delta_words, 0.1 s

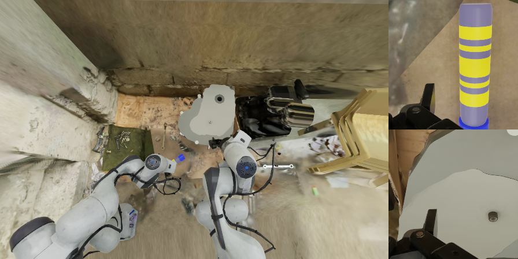R 143 847 191, -6 87 48, -99 1 -14, 88. L -187 1113 67, 0 100 1, -51 -1 86, 88. Camera 1236, 0 96 27, 100 0 0

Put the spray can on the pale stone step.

L right 21 down 57 away 17 ccw 1
